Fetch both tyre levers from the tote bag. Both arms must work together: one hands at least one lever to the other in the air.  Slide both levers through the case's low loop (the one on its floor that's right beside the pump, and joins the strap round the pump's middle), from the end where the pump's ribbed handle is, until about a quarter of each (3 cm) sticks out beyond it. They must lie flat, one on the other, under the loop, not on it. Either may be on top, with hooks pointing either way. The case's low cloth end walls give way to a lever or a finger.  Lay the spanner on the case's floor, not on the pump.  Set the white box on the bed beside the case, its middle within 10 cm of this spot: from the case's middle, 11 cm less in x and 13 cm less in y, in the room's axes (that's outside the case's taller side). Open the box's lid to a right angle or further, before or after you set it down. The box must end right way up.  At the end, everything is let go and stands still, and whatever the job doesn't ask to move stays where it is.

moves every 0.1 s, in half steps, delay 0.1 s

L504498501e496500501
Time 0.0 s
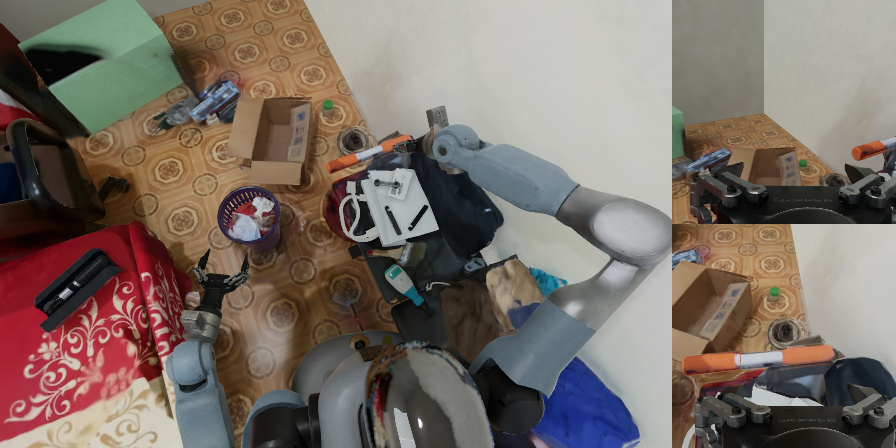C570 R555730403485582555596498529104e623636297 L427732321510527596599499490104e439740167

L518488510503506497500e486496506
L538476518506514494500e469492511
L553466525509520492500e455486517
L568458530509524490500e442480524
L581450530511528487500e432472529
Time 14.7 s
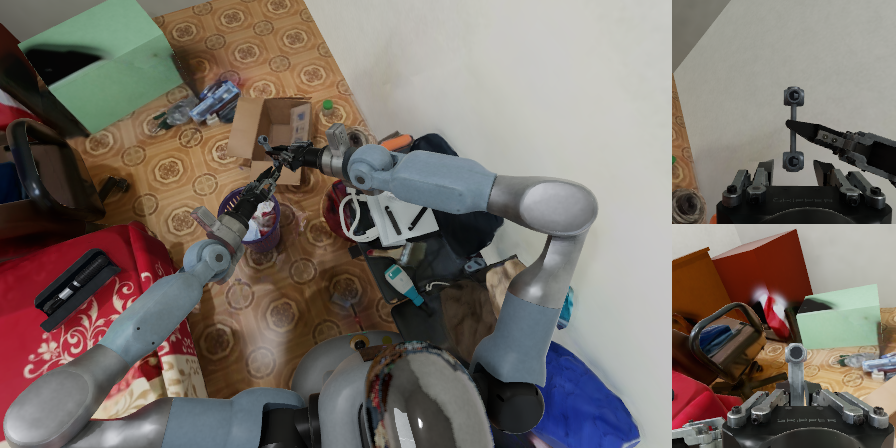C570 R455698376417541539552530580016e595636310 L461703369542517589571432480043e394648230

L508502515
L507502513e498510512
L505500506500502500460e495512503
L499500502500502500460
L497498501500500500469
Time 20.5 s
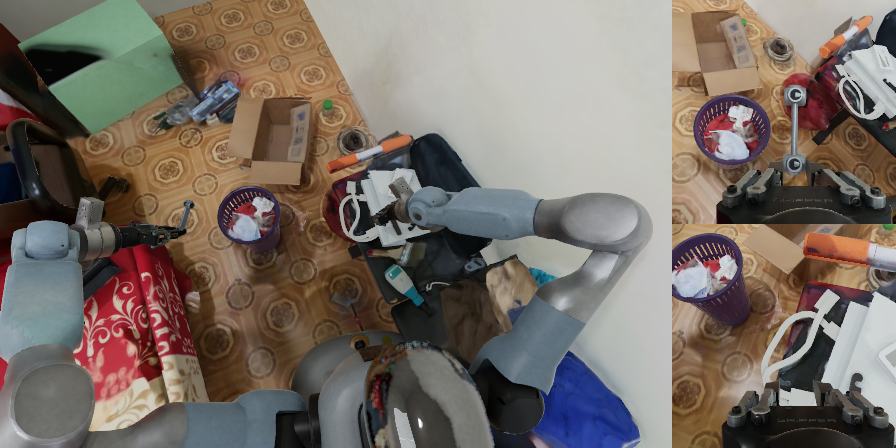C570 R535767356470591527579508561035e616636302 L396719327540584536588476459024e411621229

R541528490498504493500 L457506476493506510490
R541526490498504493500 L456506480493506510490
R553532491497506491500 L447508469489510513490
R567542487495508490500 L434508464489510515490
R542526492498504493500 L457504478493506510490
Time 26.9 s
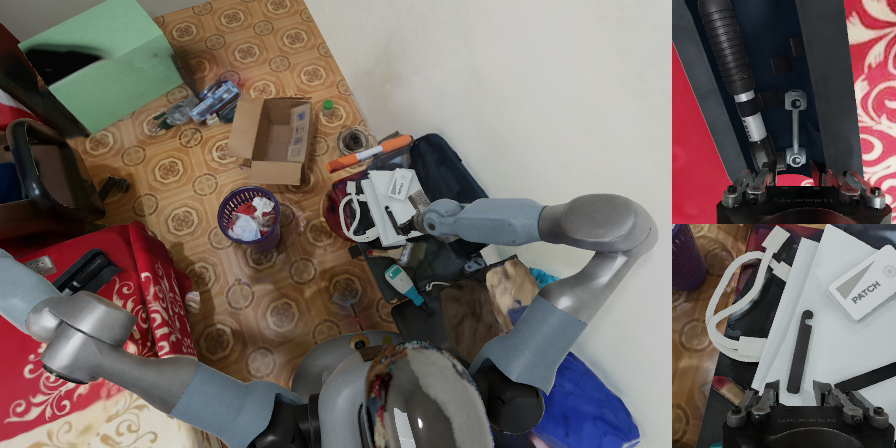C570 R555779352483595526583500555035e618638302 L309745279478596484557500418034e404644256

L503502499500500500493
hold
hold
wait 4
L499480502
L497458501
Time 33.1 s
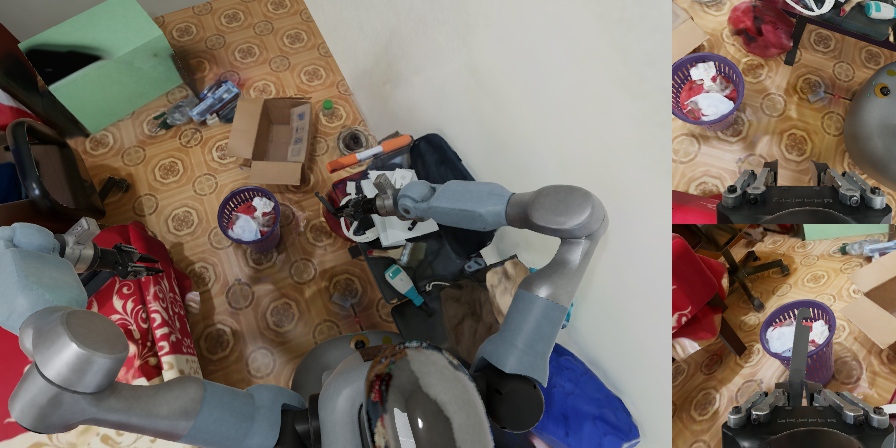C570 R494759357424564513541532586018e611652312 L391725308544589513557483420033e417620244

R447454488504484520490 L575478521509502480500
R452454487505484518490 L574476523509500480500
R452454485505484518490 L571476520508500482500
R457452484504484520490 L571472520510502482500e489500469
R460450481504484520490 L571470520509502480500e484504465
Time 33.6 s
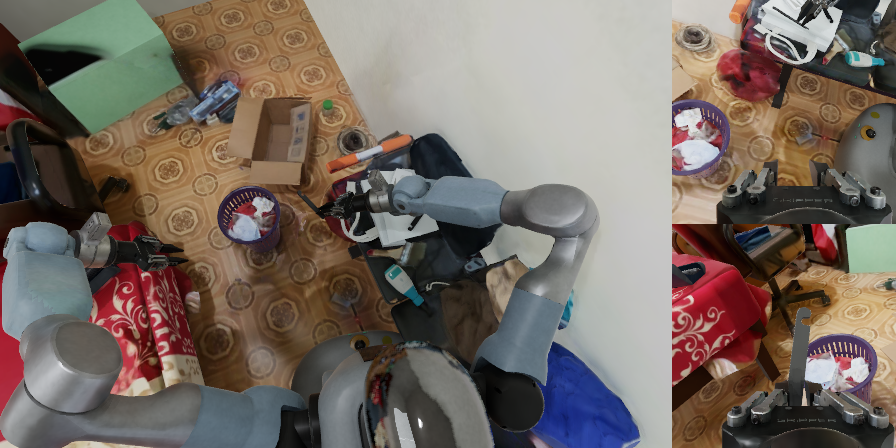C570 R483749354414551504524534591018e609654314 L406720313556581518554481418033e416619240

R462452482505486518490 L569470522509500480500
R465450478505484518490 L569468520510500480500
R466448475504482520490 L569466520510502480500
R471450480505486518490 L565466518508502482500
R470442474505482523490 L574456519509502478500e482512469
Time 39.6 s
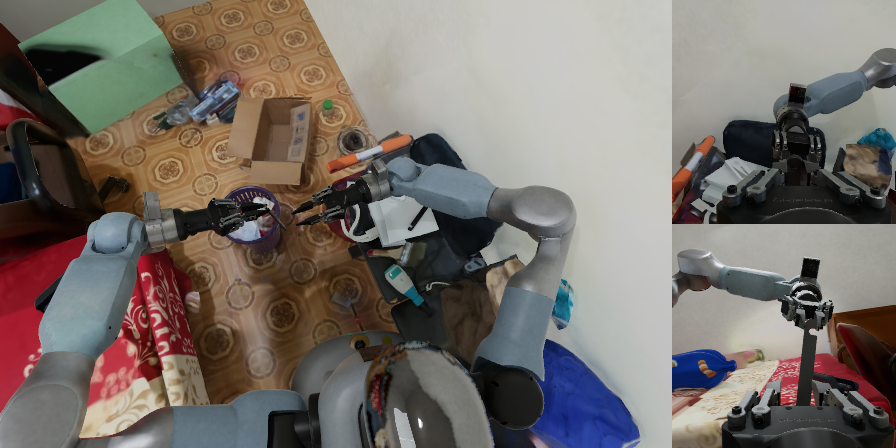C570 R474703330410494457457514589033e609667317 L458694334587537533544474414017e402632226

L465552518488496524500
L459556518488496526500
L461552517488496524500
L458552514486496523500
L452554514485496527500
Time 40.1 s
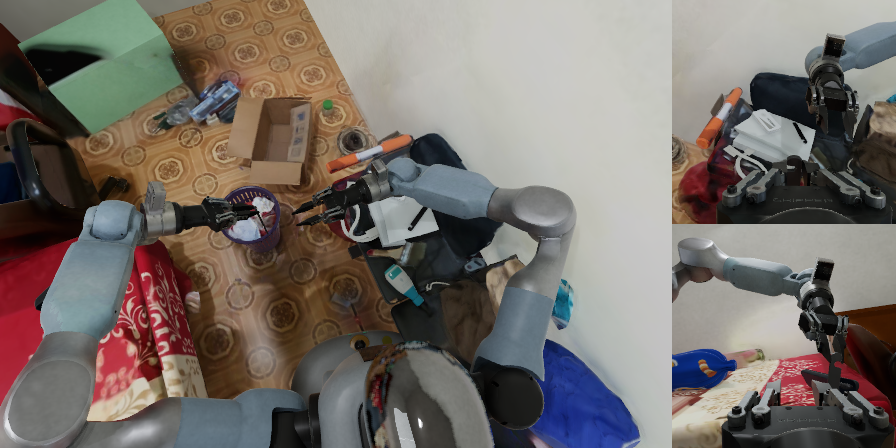C570 R474704330410494457457515589033e609667317 L450705337577555531551474418017e406628233

L453550515488496526500
L452548512488496524500
L446550510488496526500
L451544510488496524500
L449540509488496526500
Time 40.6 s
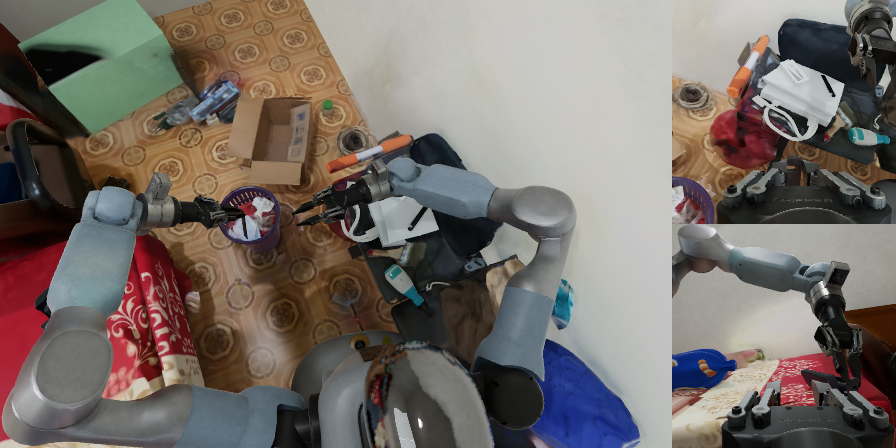C570 R474704330410494457457515589033e609667317 L436718341560575526560479423017e412624243

L443544509487496527500
L447538509488498524500
L444538505486496523500
L437540506485496527500
L444534505488496524500
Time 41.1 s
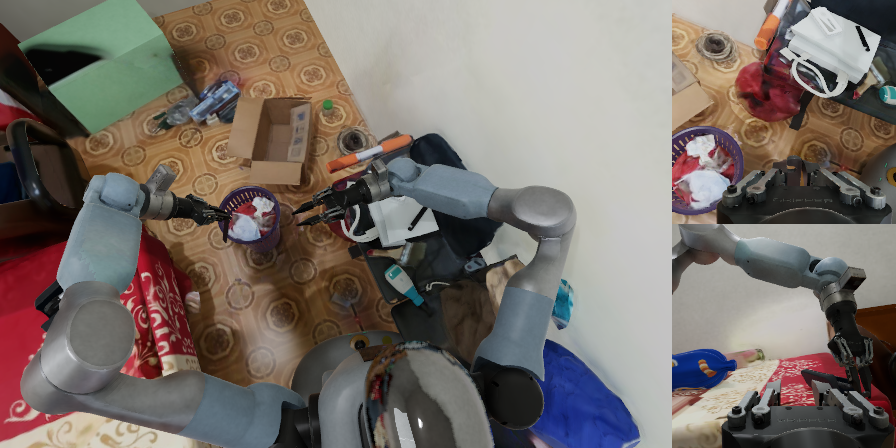C570 R474704330410494457457515589033e609667317 L422728342542589518566484427017e418622252

L444530505488496524500
L434532502487496527500
L442526503488498524500
L441524502488496524500
L432524502485496527500
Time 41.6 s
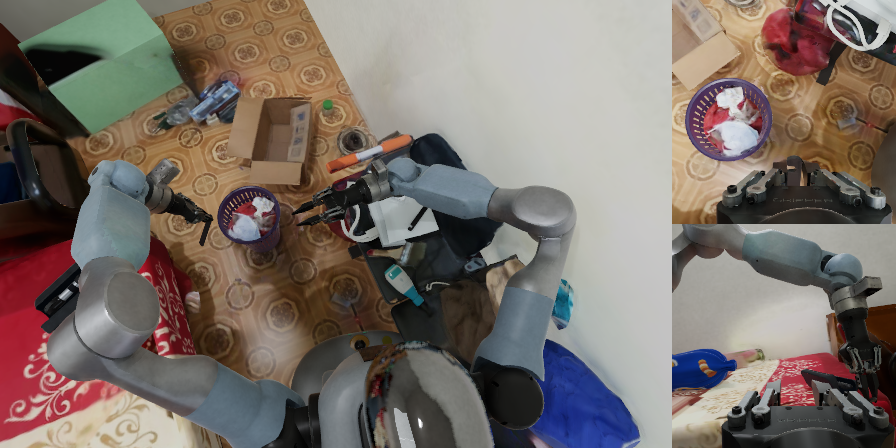C570 R474704330410494457457515589033e609667317 L408734343524597511571490430017e424622261

L442518503488498526500
L441516500488496526500
L431516499487496527500
L441514500488496524500
L441510500488496524500
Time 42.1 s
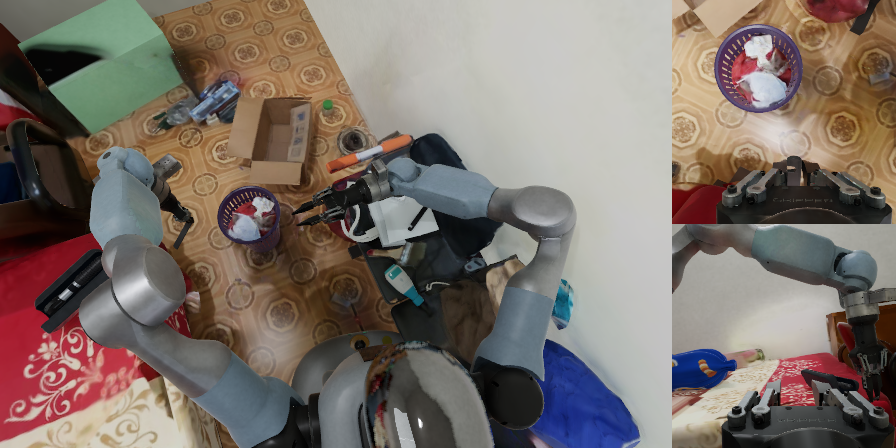C570 R474704330410494457457515589033e609667317 L391739343500600500575500433017e430626271

L430506501487496527500
L443504501488498524500
L444502499488498524500
L434500498485496529500
L446500500488496524500
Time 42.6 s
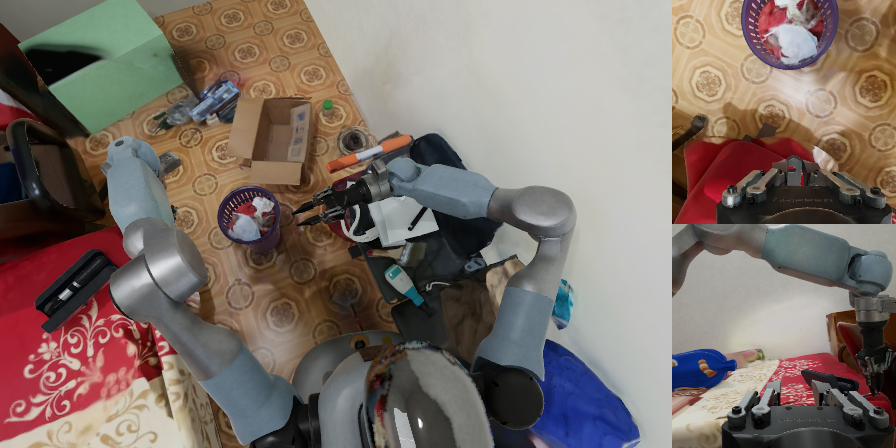C570 R474704330410494457457515589033e609667317 L377739343479597489576509435017e435630279

L446496500488496524500
L432490497485496529500
L449494501489498522500e525536539
L455508490488498513500
L441514473484498512500
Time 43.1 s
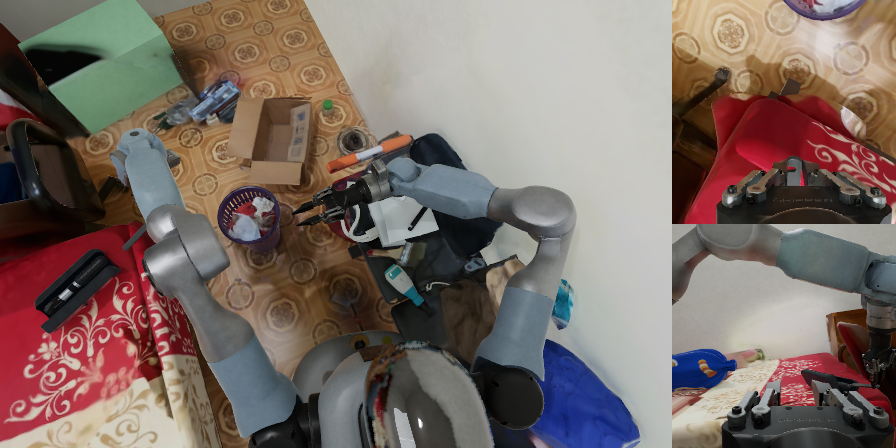C570 R474704330410494457457515589033e609667317 L364739342463590479575516436017e438639288

L453516477487498507500
L463526472488498498500
L461532465489500494500
L459538458489500494500
L466532462492498493500
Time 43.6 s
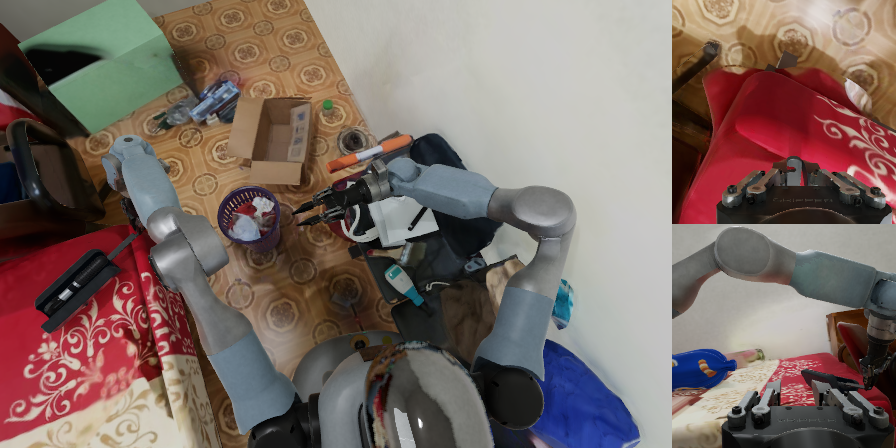C570 R474704330410494457457515589033e609667317 L352747332464588468576507435017e433650290

L475524473496500492500
L477520478498500493500
L483516482
L489512488499500497500
L490510491
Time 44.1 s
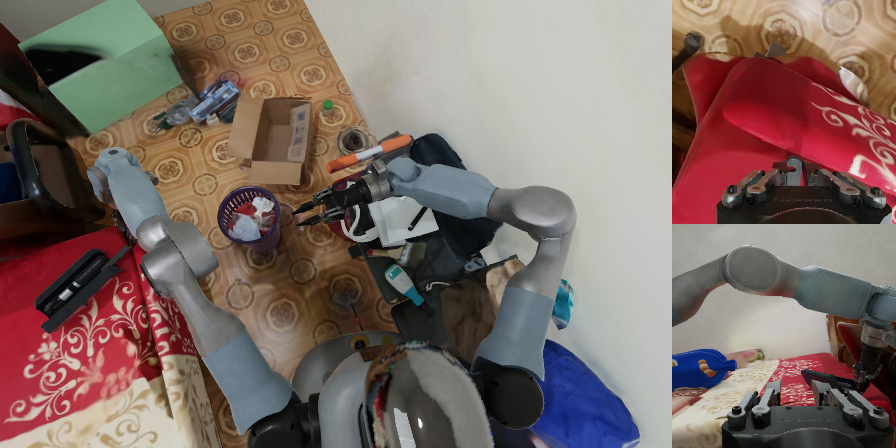C570 R474704330410494457457515589033e609667317 L348751328468589467576503435017e428655289

L492510491497500497500
L492510491e496520505
L490510493
L488508490498500499500
L492508493
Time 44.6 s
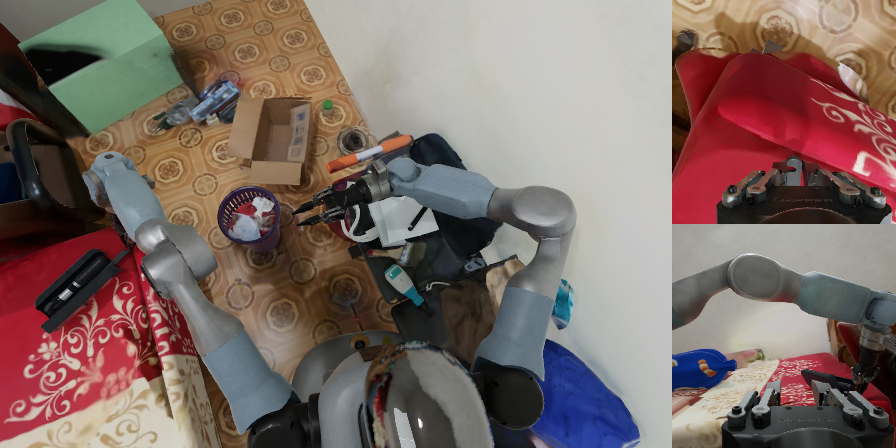C570 R474704330410494457457515589033e609667317 L346753326469589466576501435017e427657289

L495506494
hold
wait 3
L497500495
L492502491
L484502484501500496500
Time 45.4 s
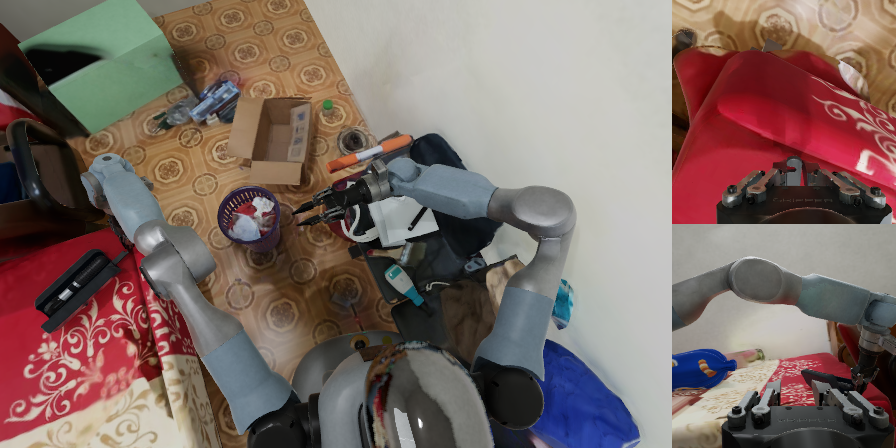C570 R474704330410494457457515589033e609667317 L345754325470589465576500435017e426658289

L477502478
L475500473505498497500
L475500473
L476498469503500497500
L477498472
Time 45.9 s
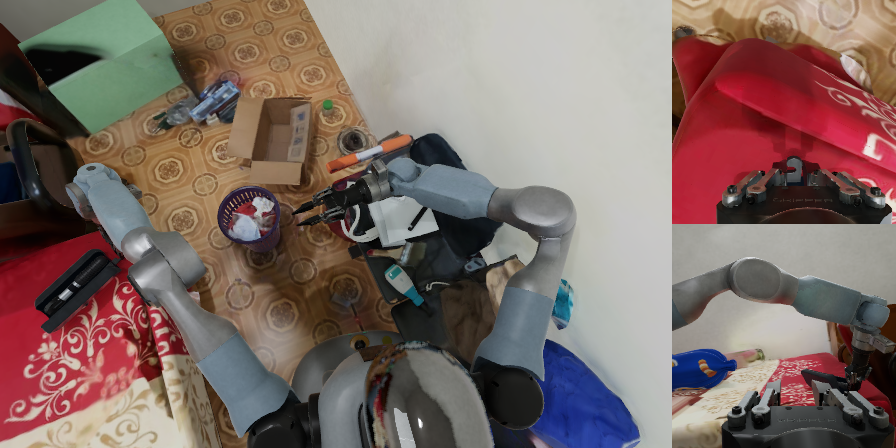C570 R474704330410494457457515589033e609667317 L339755319473591468576500435017e422657285

L475498471
L477498472
L484498478
L488498484
L492498493500500500514
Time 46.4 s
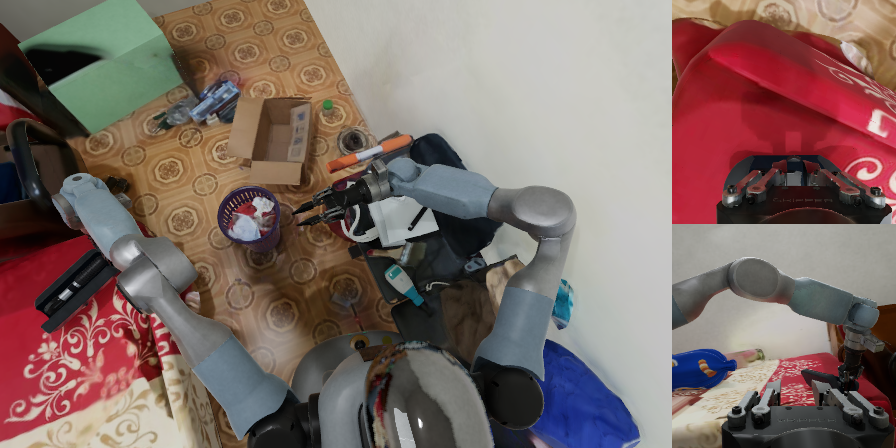C570 R474704330410494457457515589033e609667317 L335755313473591468576499435017e419655283

L495496496500500500508
L498496499500500500506
hold
hold
hold
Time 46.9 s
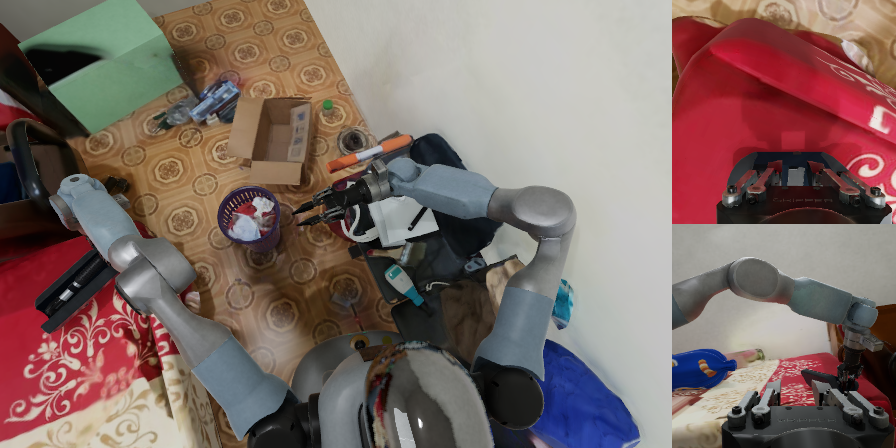C570 R474704330410494457457515589033e609667317 L334754313473591468576500435025e420654283

L510494509
L520490523
L542464547506498508509
L558444562510498514509
L570424564512500516506
L570420558512500516500
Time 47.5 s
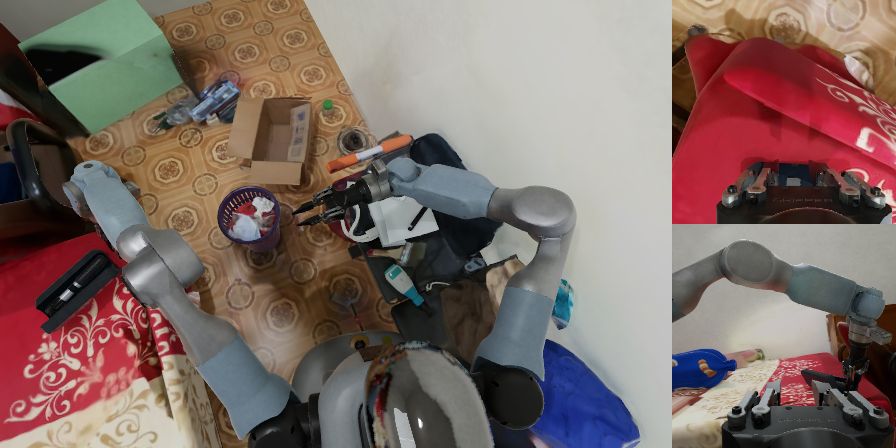C570 R474704330410494457457515589033e609667317 L344745324466590472577509436033e428646284

L561432546510498514500
L549444538509498511500e560452504
L528474519505500506500e536478505
L509490505
L499500497
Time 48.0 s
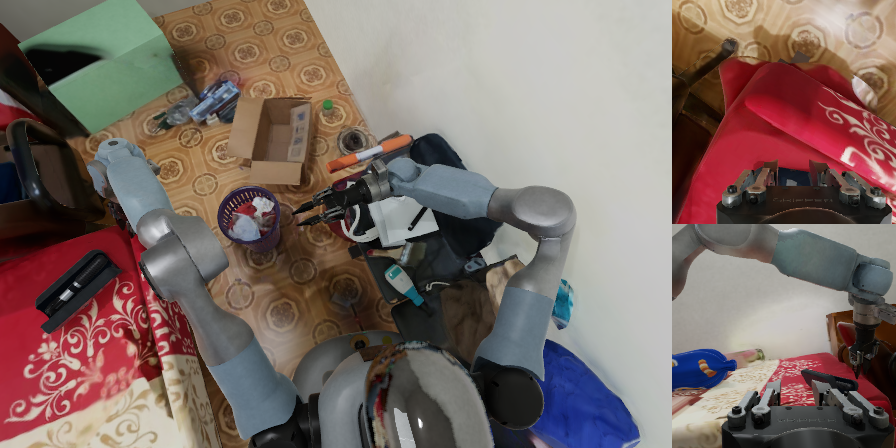C570 R474704330410494457457515589033e609667317 L354734331460589477576518438033e440634285

hold
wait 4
R508514500506498494500
R518528502511496487500
R534542506516496482500
R541554509522494477500
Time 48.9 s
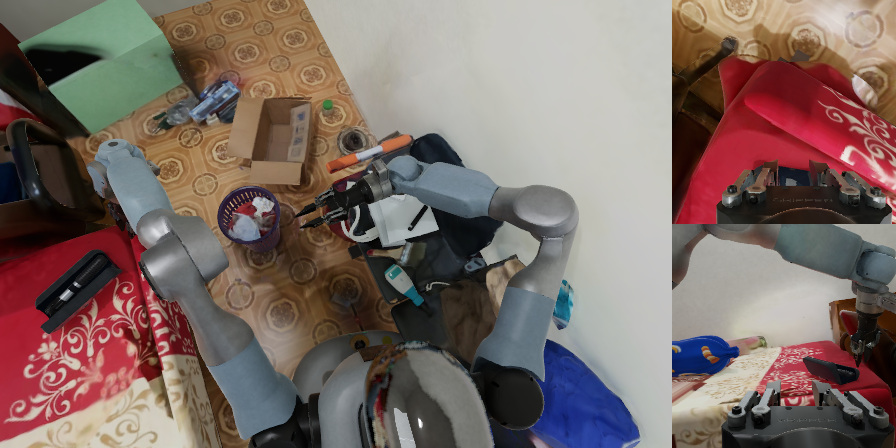C570 R478709329411504455456512589033e609664316 L354734331460589477576519438033e440634285

R533544508516496482500
R533540508516496482500
R541552509519494479500
R537540509516494482500
R538540512516494482500
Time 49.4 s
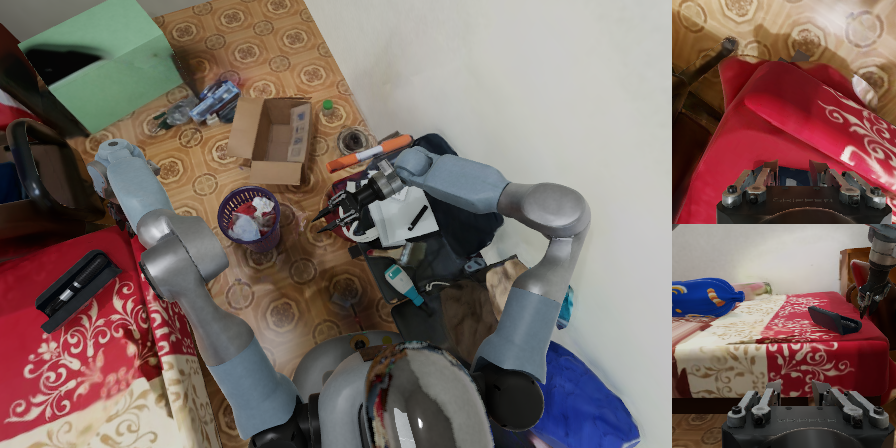C570 R489723331417529453452506588033e610657314 L354734331460589477576519438033e440634285

R543550511519494479500
R536542511516496482500
R538540512516496482500
R544548512519494479500
R538540512518494483500
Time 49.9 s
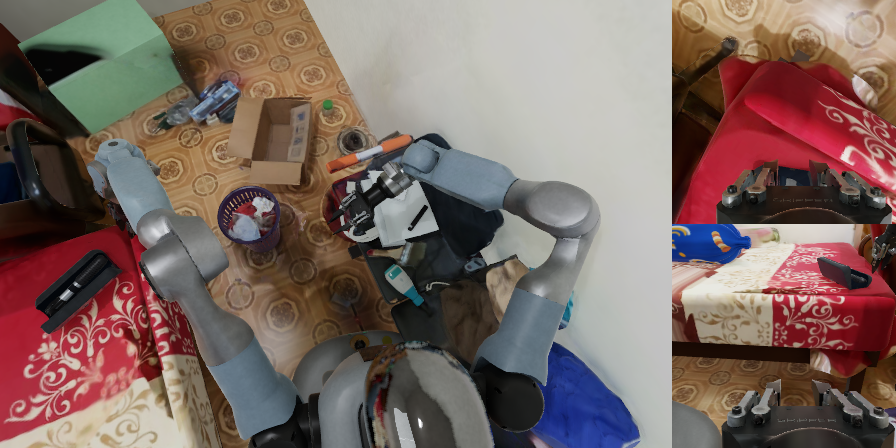C570 R499734334425548455449501586033e610652313 L354734331460589477576519438033e440634285

R540538513516494482500
R548544515519494479500
R541540515516494482500
R541538515516494482500
R549544518519494479500
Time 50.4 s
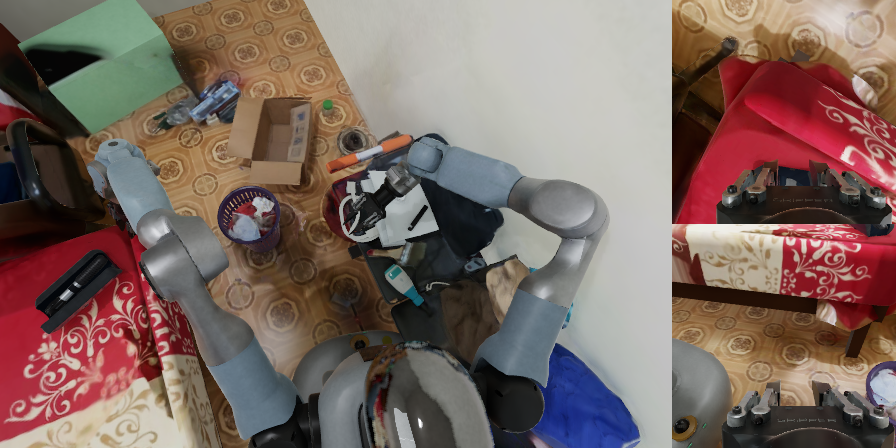C570 R512746338439568461444497583033e608646311 L354734331460589477576519438033e440634285

R543534518516494482500
R543534516516494482500
R552540523519494479500
R546534519517494480500
R546532519516494482500
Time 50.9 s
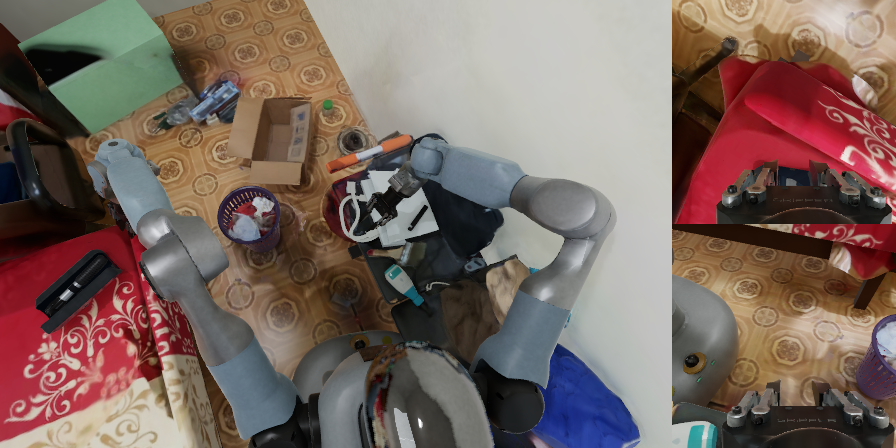C570 R523755342452582468439495579033e606641309 L354734331460589477576519438033e440634285

R552536523519494479500
R546532519516494482500
R546528519516494482500
R555532524519494479500
R548526521516494482500
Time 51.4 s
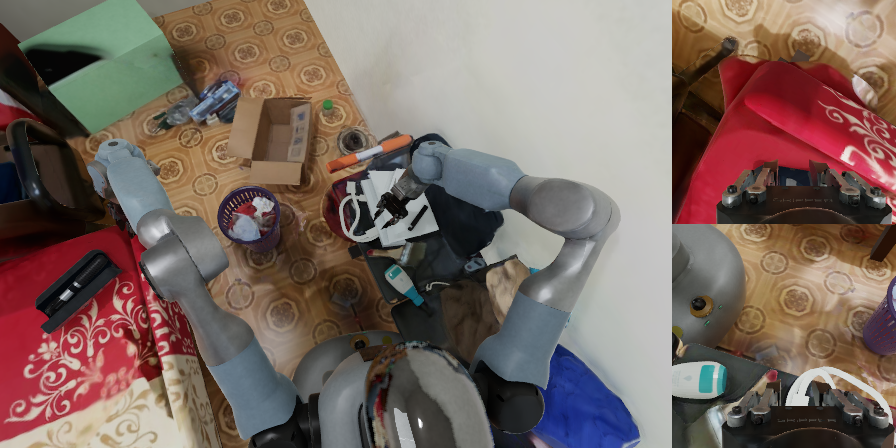C570 R536764348469593481434494575033e603637308 L354734331460589477576519438033e440634285

R548526521516494482500
R556530528519494479500
R546524521516494482500
R548522521517494480500
R557524526519492479500
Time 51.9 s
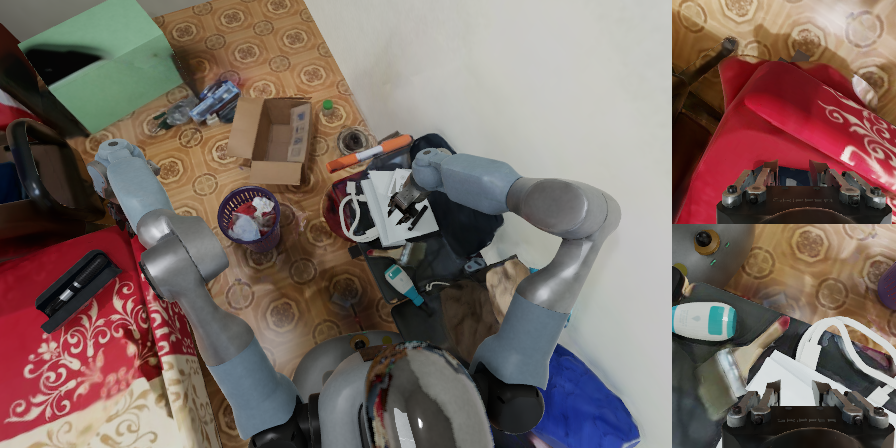C570 R549771355486599494430494571033e599634307 L354734331460589477576519438033e440634285

R548520521514494481500
R550520522514494481500
R556520530519492479500
R548518521516494482500
R540514519514496483500e495502503
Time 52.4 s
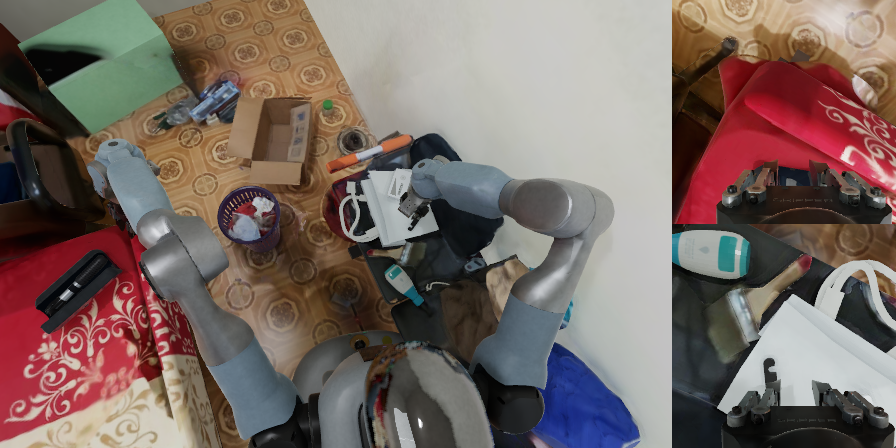C570 R563776361503600509425497566033e595632307 L354734331460589477576519438033e440634285

R536510520513496485500e501506504
R529512513510496488500
R524510512509496490500
R522508511507496492500
R511504506504498495500
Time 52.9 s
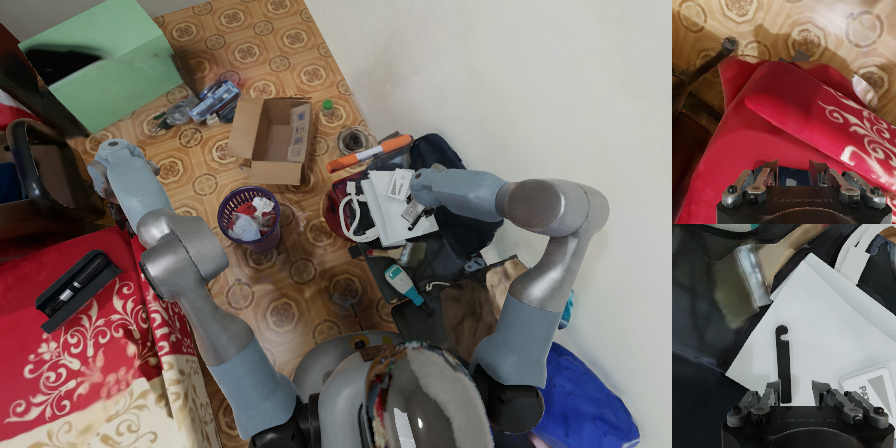C570 R571778366513597519422498563033e594632308 L354734331460589477576519438033e440634285

R509502505504498495500
R509504505504498495500e511508504
R513504506504498495500e516510503
R509504505503498497500
R508502507506498495500
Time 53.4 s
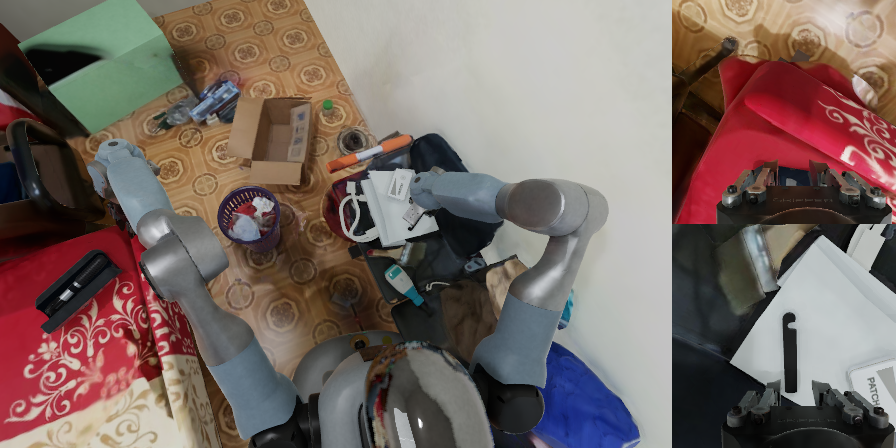C570 R574779367518596522422500562033e594633308 L354734331460589477576519438033e440634285

R506504506
R504504501
hold
hold
hold
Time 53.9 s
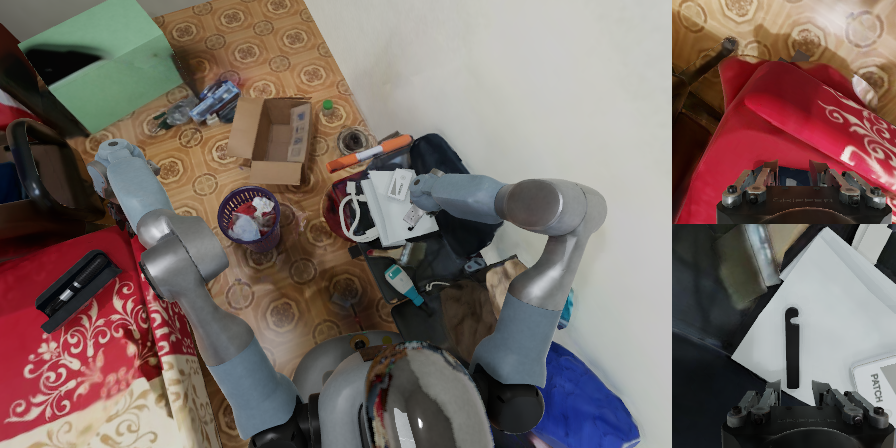C570 R575780368518595524421500561033e594636310 L354734331460589477576519438033e440634285

R505524506500496500500
R510548509
R515564507
R513564512501498498500
R509546511
R506528506
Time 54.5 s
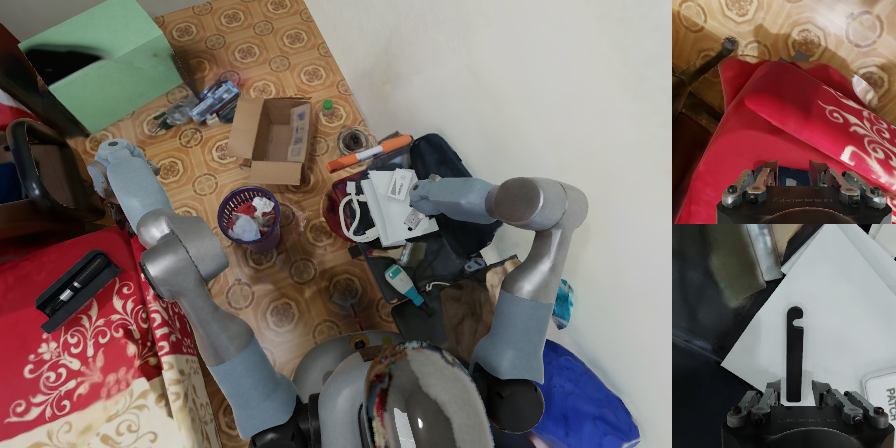C570 R577792370519595525420500560033e593642314 L354734331460589477576519438033e440634285

R503510505500500500477e511514504
R501504503500500500477e512508502
R500504500499502502482
R494502500499500502493
R494502500499500502493
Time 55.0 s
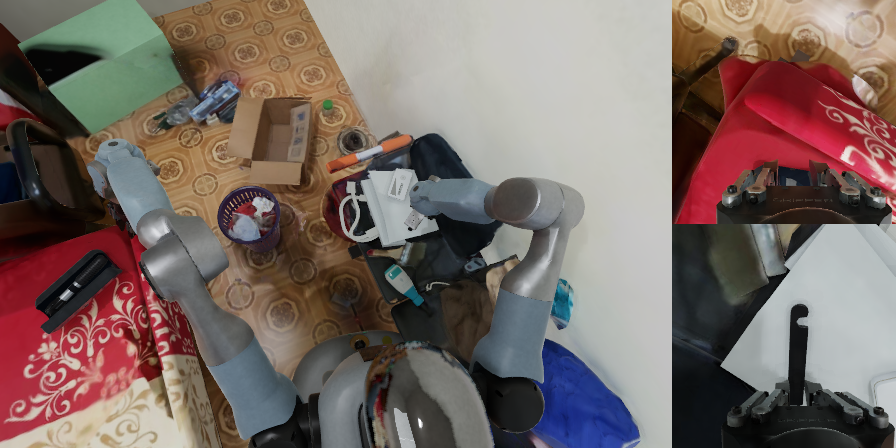C570 R579793371519595524420501560017e594644314 L354734331460589477576519438033e440633284

R494502500499500502494
R492482500499500502504 L515492500504502495500
R492462498 L530486499506502487500
R482442492499502504500 L551476499512504476500
R473434487494504505500 L562474496513504471500
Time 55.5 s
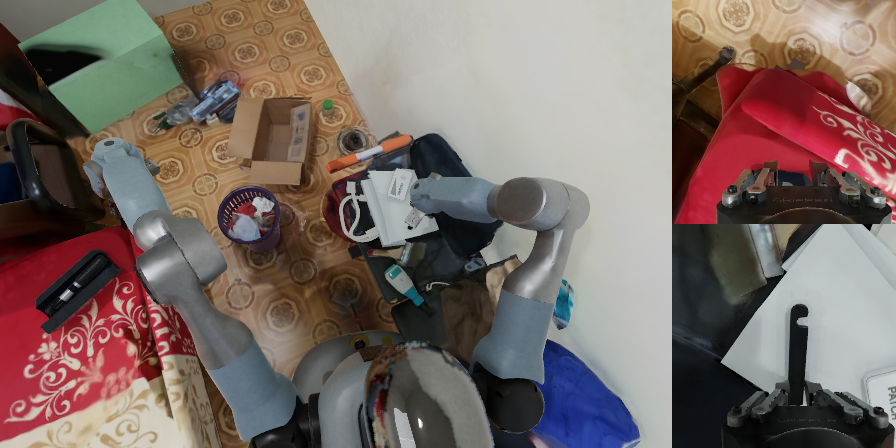C570 R577787370518595524420500560017e595641313 L360731332466592482576515437033e439629281

R474448490494504505500 L548476494511502478500
R462458486493506510500 L547480496510502480500
R450466472485508514500 L554482494512504474500e476466449
R445466476487508515500 L552478493512504474500e475470446
R445464481488508513500 L552476495512504476500
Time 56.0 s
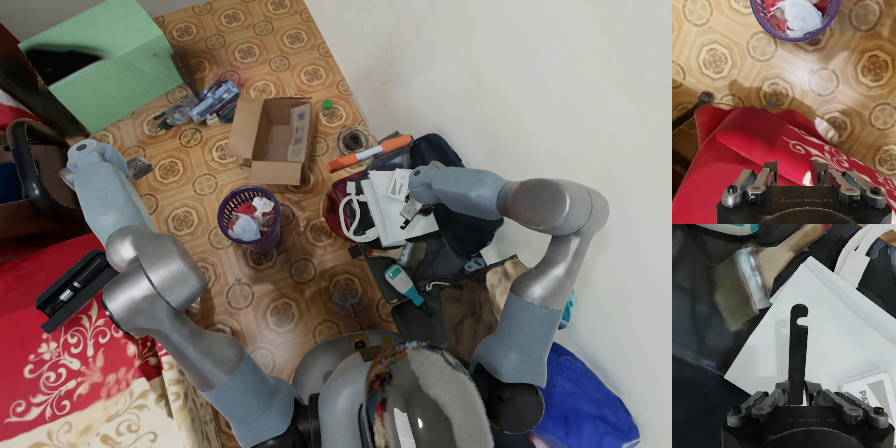C570 R565776364509599512424500565017e597635309 L373724331487599494576506435033e436620269

R443464474485510514500 L557476499512504476500
R442462478487510515500 L554476496512504476500
R444462478487508515500 L554478496512504476500
R442460478485508514500 L554478496512504474500
R442458478485510514500 L554478496512504474500
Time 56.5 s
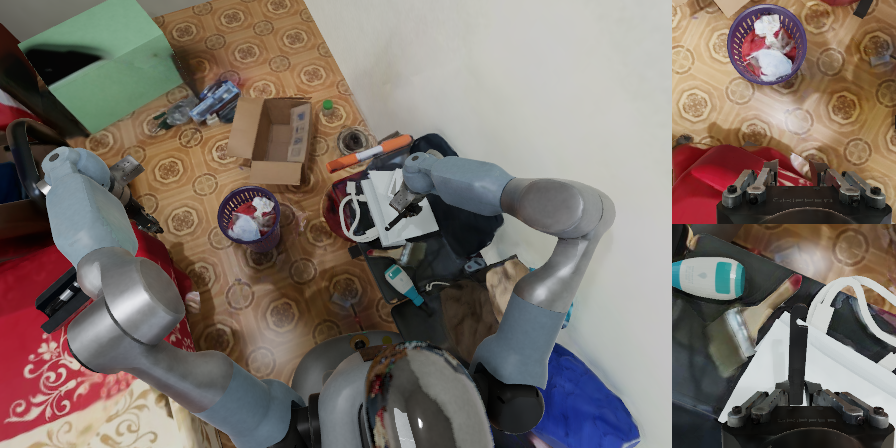C570 R552769357499600499429500571017e598633307 L385719331506600503574498433033e432615259

R441458479487510515500 L554476496512504476500
R442458478487508515500 L556476497512504476500
R440458477485508514500 L556476497512504474500
R464474489491506508500 L533486496507502483500
R465474491493506508500 L532486498507504485500
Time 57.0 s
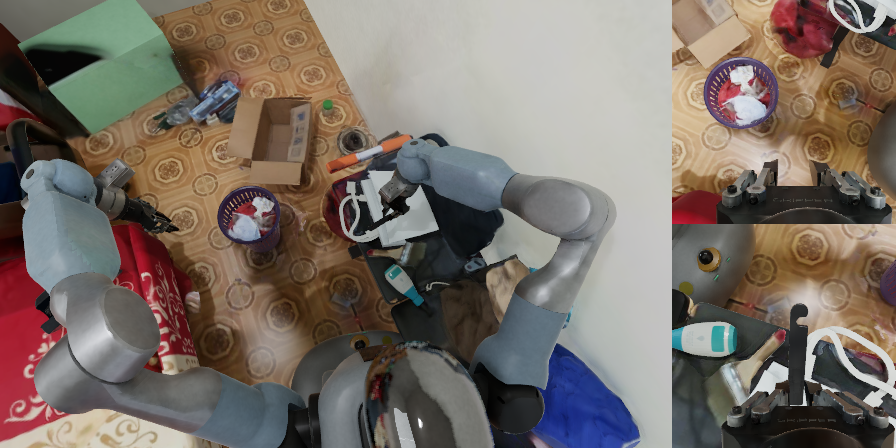C570 R538759351486598487435501576017e599633307 L398713330525596513571491430033e427613249

R452466479488508511500 L547480498510504480500
R442456478485508514500 L554476496512504476500
R464472487491506508500 L535486496507504485500
R464474489491506508500 L534486498507504485500
R452464479486508512500 L545480497510504480500
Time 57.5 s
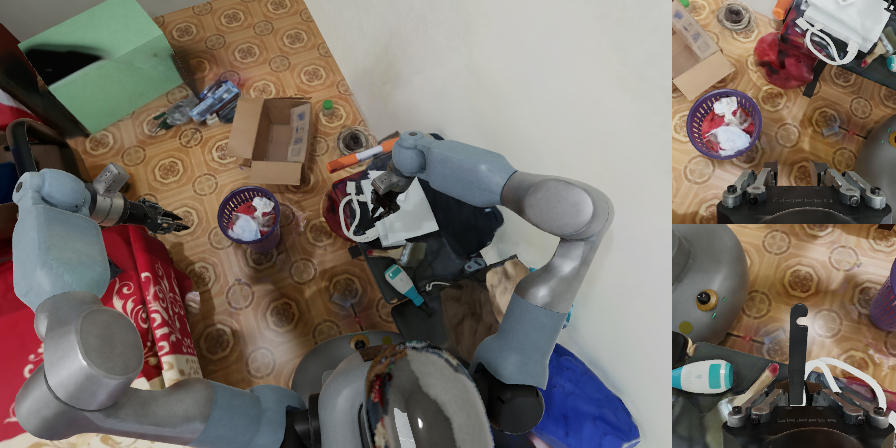C570 R528752347478595479439503580017e599634307 L407708330538591519568486428033e424613243

R441456479485508514500 L552476495512504476500
R464472489493504508500 L535486496507502483500
R464470489493506508500 L535486496507504485500
R452460481488508511500 L545480495510504480500
R443452480485508514500 L554474496512504476500e466518460
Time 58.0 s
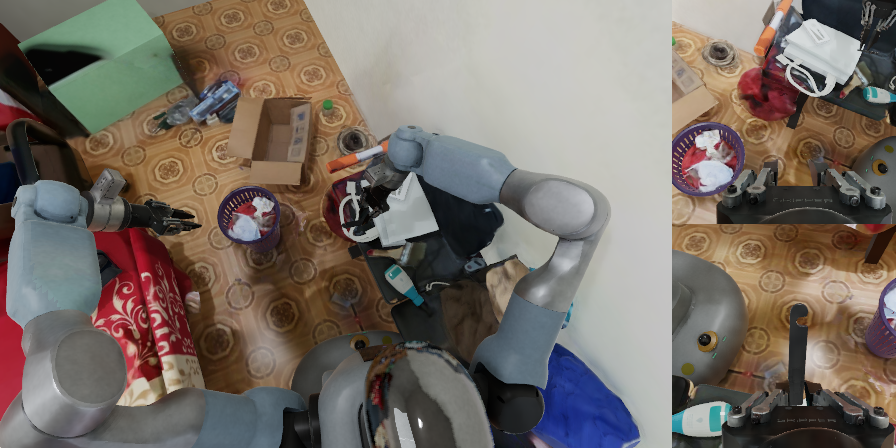C570 R516743342467590471444506583017e599634308 L417703330553581525563482425033e419615237

R464470489491504510500 L535484496507504483500e472518470
R464472487491504508500 L537484497507504483500
R452460481486508510500 L545480497510504480500
R441452479485508514500 L552476495511506478500
R464468489491506510500 L535484496507504485500
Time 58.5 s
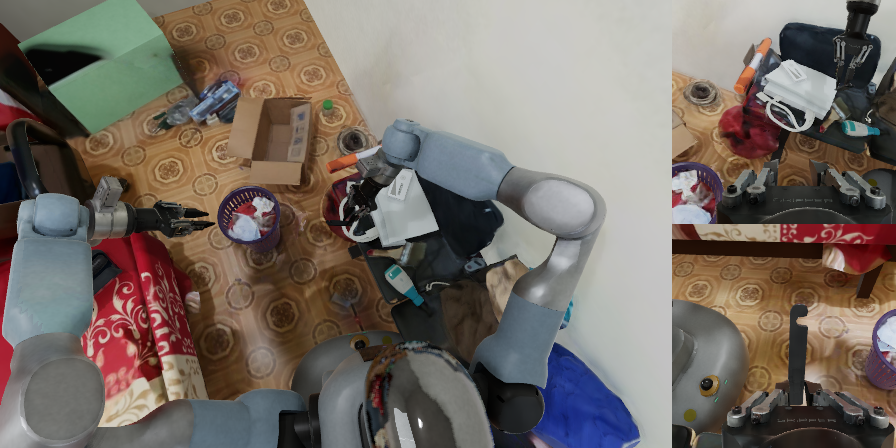C570 R504733338456582464449510585017e598636309 L427698329566569530558479421033e414619229

R464468489491506508500 L537484497507504485500e475522473
R453458483486506510500 L545478495510504480500e468530469
R443450480485506514500 L554474496512504476500
R464468489491506510500 L537482497509504484500
R464468489491506510500 L535484496509504486500
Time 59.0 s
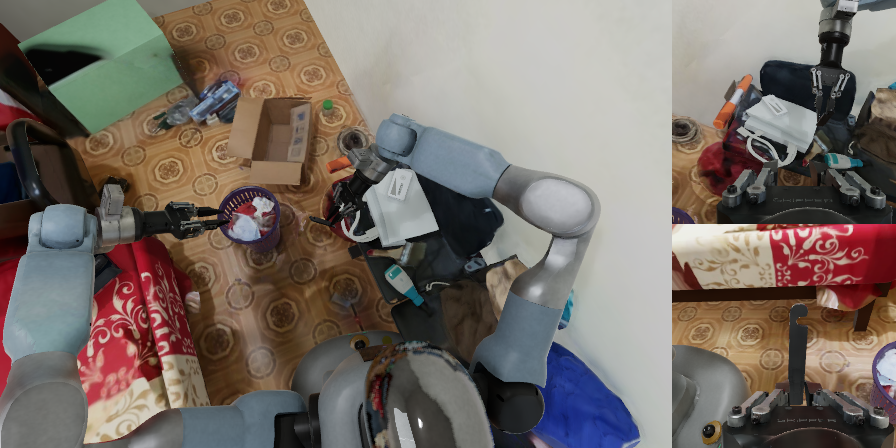C570 R493724334446573459453514587017e597637310 L437693329577555533552477418033e407625223

R452456485488508511500 L542478499510504480500
R446448485486508512490e489500503 L551476497512504476500e468540475
R463464491491504510490 L535486496507504485500e473536479
R465468491491504508504 L537484495507504485500
R459462489489506509500 L540478498509504484500
